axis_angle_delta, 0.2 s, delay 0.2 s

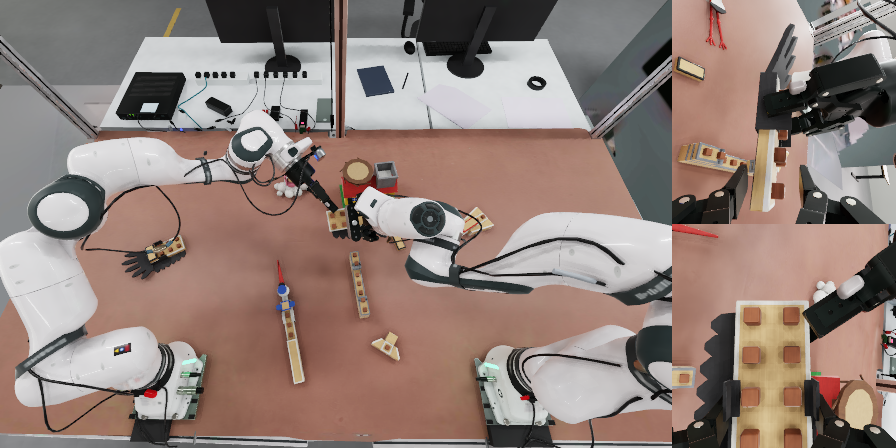R 416 -54 259, 44 35 -83, 84 17 52, 71. L 432 20 282, -59 -67 -45, -52 -11 85, 46. Camera 1 -1 1046, 44 1 -90, 1 -100 -1

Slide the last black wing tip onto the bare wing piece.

right position: -0.6 -12.9 -2.3; rotation: 0.01 0.23 -0.97 21.9; gripper: 3.2
left position: 2.1 2.4 2.0; rotation: 0.53 -0.26 -0.80 1.0; gripper: 4.7
